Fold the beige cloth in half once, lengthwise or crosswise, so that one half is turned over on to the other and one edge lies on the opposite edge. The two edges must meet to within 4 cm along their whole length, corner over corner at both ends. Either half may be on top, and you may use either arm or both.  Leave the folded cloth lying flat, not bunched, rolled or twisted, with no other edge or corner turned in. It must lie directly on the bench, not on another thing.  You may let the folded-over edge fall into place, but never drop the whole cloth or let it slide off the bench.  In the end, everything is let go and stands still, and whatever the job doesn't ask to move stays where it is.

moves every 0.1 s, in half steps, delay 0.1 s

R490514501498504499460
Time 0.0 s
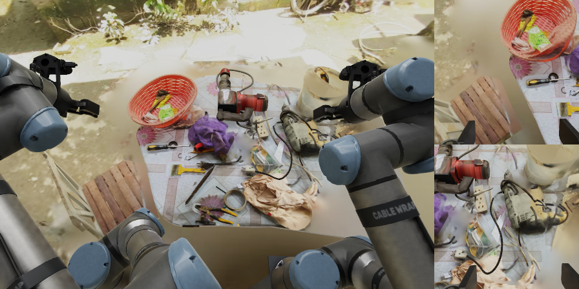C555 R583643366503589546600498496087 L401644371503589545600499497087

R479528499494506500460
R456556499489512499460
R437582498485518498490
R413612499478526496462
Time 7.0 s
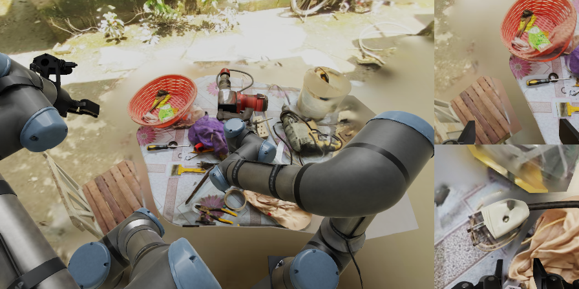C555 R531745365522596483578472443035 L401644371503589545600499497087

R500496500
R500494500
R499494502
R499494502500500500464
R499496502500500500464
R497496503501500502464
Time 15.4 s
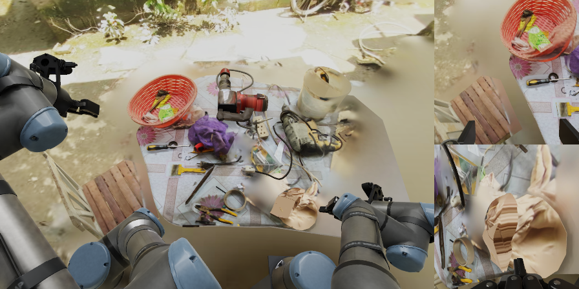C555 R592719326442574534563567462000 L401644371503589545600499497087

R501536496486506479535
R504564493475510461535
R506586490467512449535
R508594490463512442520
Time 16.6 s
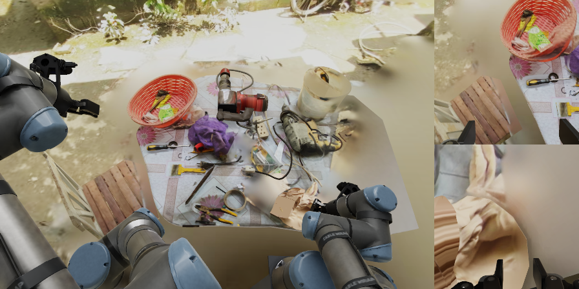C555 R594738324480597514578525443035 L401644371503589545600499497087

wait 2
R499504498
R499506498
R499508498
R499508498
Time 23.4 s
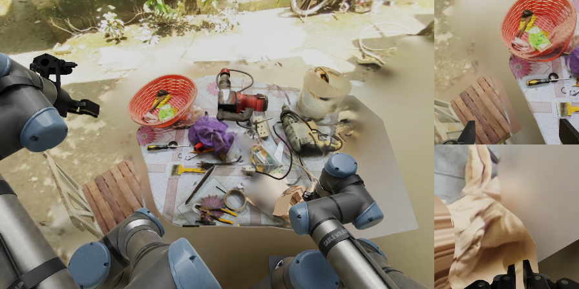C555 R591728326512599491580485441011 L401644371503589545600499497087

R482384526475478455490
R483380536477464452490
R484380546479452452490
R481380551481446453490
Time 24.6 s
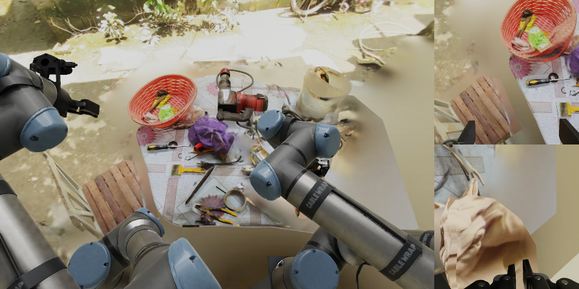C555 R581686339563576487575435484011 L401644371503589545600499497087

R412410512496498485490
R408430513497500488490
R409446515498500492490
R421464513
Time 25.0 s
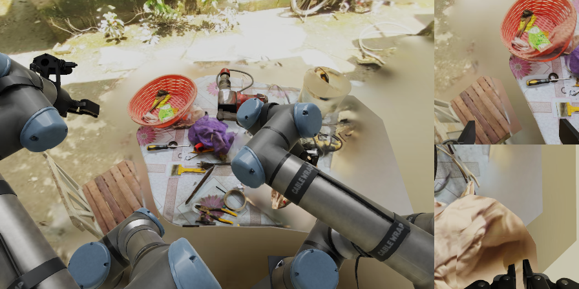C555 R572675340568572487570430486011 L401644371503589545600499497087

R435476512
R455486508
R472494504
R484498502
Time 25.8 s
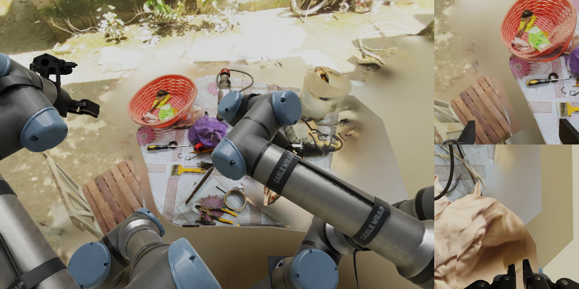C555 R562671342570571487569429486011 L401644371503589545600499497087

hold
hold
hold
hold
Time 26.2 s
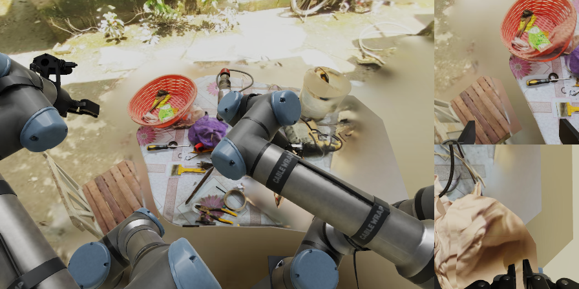C555 R562671342570571486569429486011 L401644371503589545600499497087

hold
hold
hold
hold
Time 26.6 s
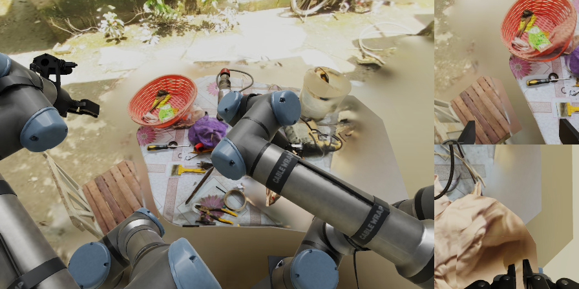C555 R562671342570570486569429486011 L401644371503589545600499497087

hold
hold
hold
hold
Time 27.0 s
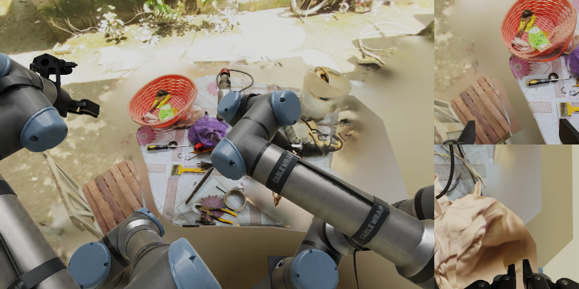C555 R562671342570571486569429486011 L401644371503589545600499497087

hold
hold
hold
hold
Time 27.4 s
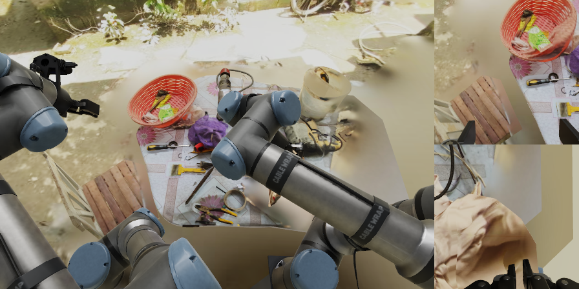C555 R562671342570571486569429486011 L401644371503589545600499497087

hold
hold
hold
hold
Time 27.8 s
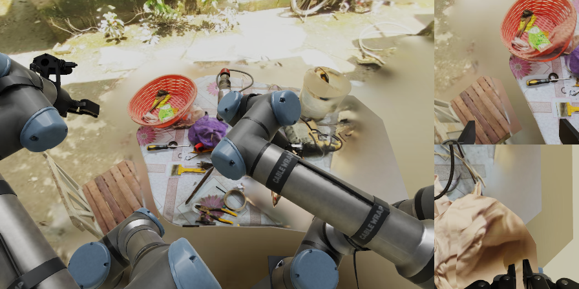C555 R562671342570571486569429486011 L401644371503589545600499497087

hold
hold
hold
hold
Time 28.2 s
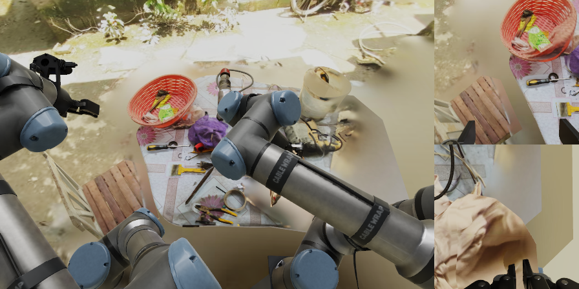C555 R562671342570571486569429486011 L401644371503589545600499497087

hold
hold
hold
hold
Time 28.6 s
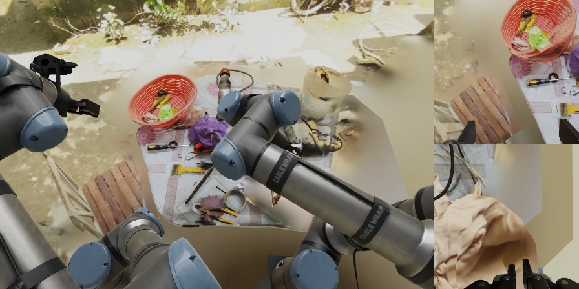C555 R562671342570571486569429486011 L401644371503589545600499497087

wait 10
R508516498
R516532498
R533550493501500502490
R547564491501500504490
R565566488502500508490
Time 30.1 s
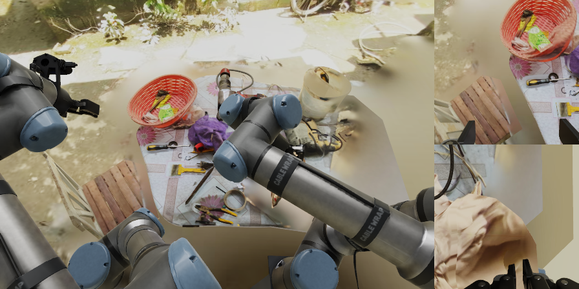C555 R564674342569571486569429486011 L401644371503589545600499497087

R579562485503500510490
R589556484503500512490
R597550482504500514490
R596552480504500515490
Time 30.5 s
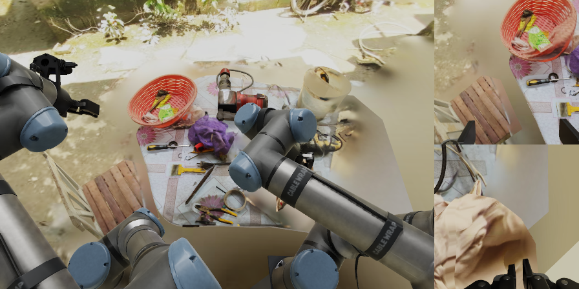C555 R573681340567573487572432486011 L401644371503589545600499497087

R596554480503500518490
R592560481503500520490
R588566482504500522490
R585572483504500522490
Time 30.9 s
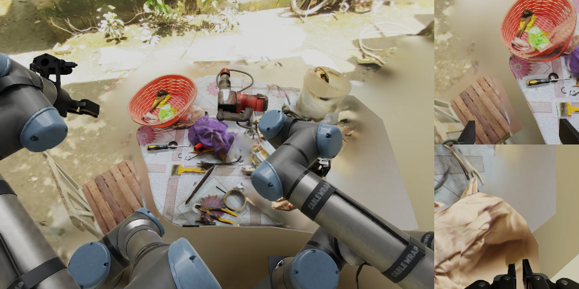C555 R584688338561578488576437485011 L401644371503589545600499497087

R581576484506500521490
R579578485506500523490
R577580485507500525490
R575582486506498529490
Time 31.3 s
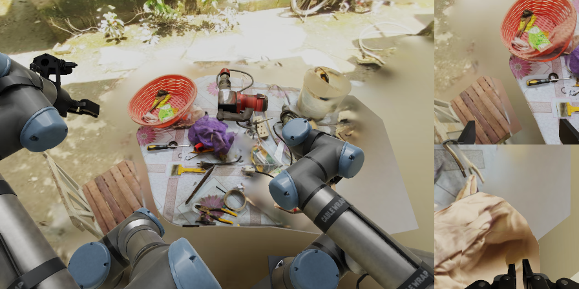C555 R594697336554584489582445483011 L401644371503589545600499497087

R573582486507498531490
R573584486507498533490
R573584486508500535490
R571584487508500537490
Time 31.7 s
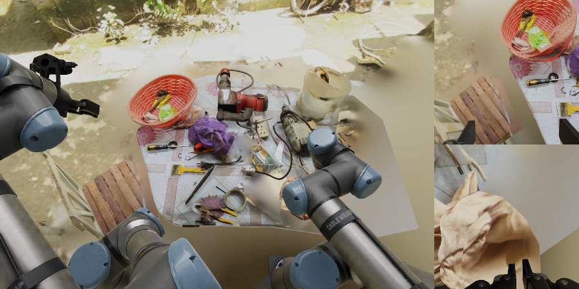C555 R603707334543590491588457483011 L401644371503589545600499497087

R571584485509500539490
R569586485510500543490
R569586485510500545490
R567590486511500547490
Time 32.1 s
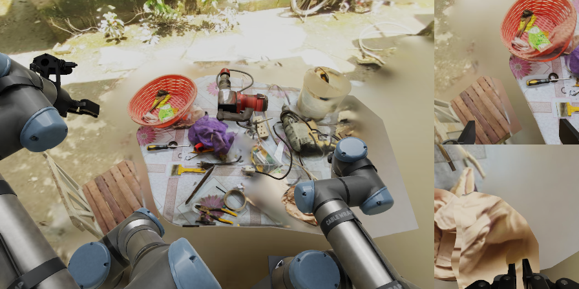C555 R611717332527596494594472481011 L401644371503589545600499497087

R565590486511500549490
R559594488512500553490
R553596490513500555490
R547596491513500555490
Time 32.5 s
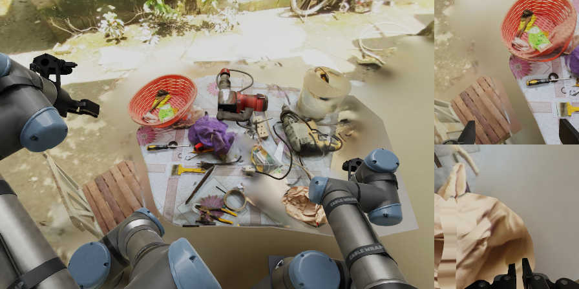C555 R619728331507600498598493480010 L401644371503589545600499497087

R542592493513500555490
R532578495510500545490
R526564497510500537490
R518542499507500525490
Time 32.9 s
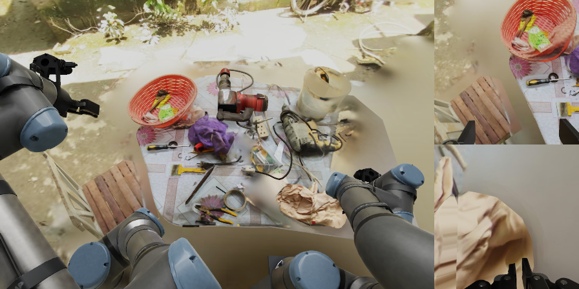C555 R623738330487599502597513480010 L401644371503589545600499497087

R511526501504500515490
R507514502503500510490
R505506503
R502502501
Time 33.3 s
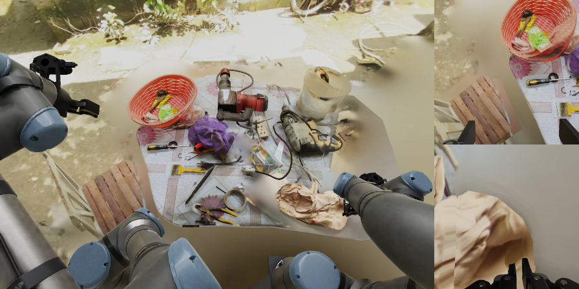C555 R625743329477597505595524481010 L401644371503589545600499497087

hold
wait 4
R509498502
R515496502
R523496500501500504490
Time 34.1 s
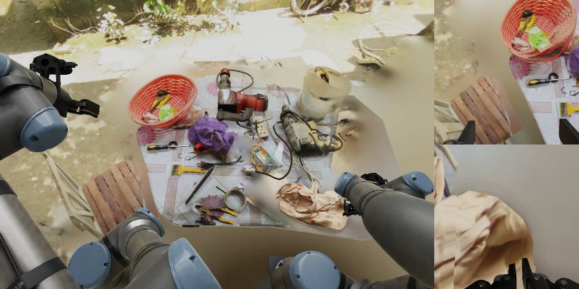C555 R626743329476597505595525481010 L401644371503589545600499497087

R529496500
R531498498502500506490
R529500498
R522500498
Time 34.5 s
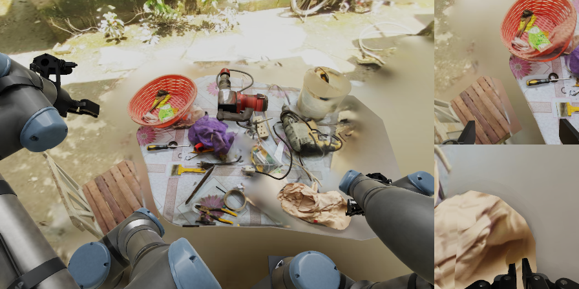C555 R629742329474596505595526481010 L401644371503589545600499497087

R514500498
R508500500
hold
hold
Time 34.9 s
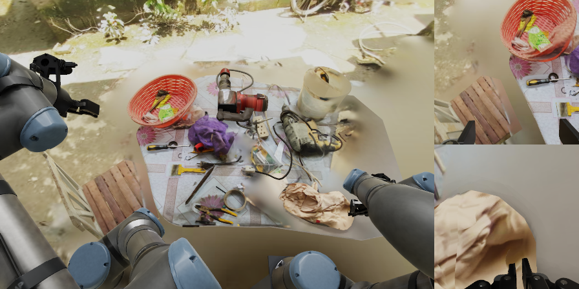C555 R631743329473596505594527481010 L401644371503589545600499497087

hold
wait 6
R500498500500500500525
R500496500500500500525
R500480500499504498525
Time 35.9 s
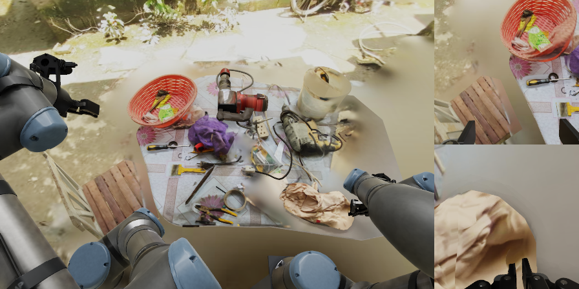C555 R631743329473596505594527481010 L401644371503589545600499497087

R500462500498508494525
R486442504496512486515
R474426509497514480500
R451436518495510474500
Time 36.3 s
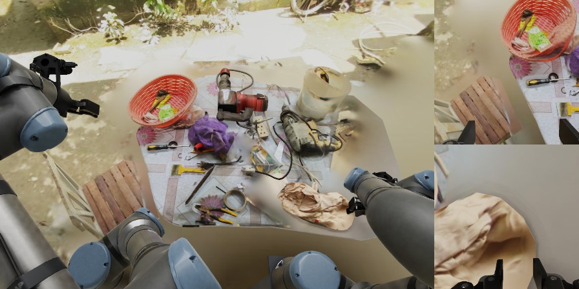C555 R631739330475597506594525478035 L401644371503589545600499497087

R430450523492508471500
R427482522493504473500
R429508521493502475500
R446530515495502481500
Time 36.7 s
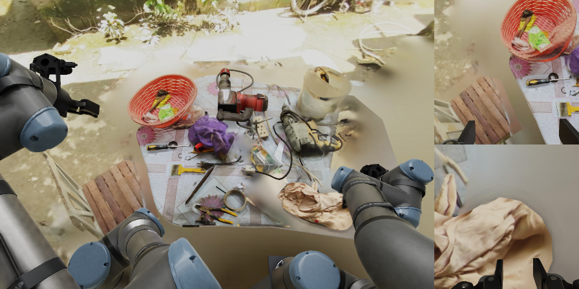C555 R624732332486599504596514474035 L401644371503589545600499497087

R461542511496500486500
R477544506498500492500
R488542501
R494532500
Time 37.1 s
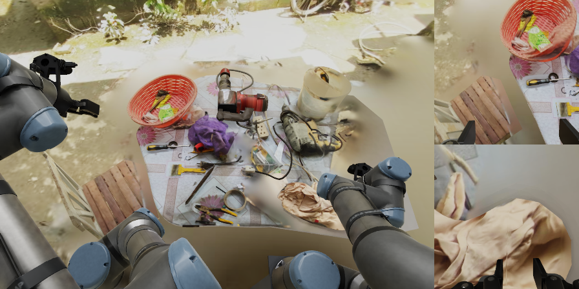C555 R619736334493600502596508474035 L401644371503589545600499497087

R498520499
R496488499
R492460500
R476432502499500496500
